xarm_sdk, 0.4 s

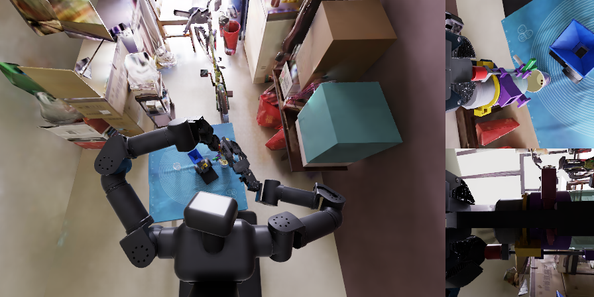R 436 -59 435, 88 48 2, -48 88 0, 16. L 430 -3 428, -9 -37 -92, 97 -23 0, 0. Camera 74 -34 1341, 35 0 -94, -2 -100 -1
right.set_servo_cartesian([436.2, -58.5, 435.4, -2.9, 88.6, 25.8])
right.set_gripper_position(165)
left.set_servo_cartesian([429.7, -3.1, 427.8, -179.8, 22.6, 77.0])
left.set_gripper_position(0)

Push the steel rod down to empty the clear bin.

right.set_servo_cartesian([436.3, -58.7, 435.2, -1.2, 88.5, 27.4])
right.set_gripper_position(0)
left.set_servo_cartesian([429.5, -2.9, 427.6, -179.7, 22.5, 77.1])
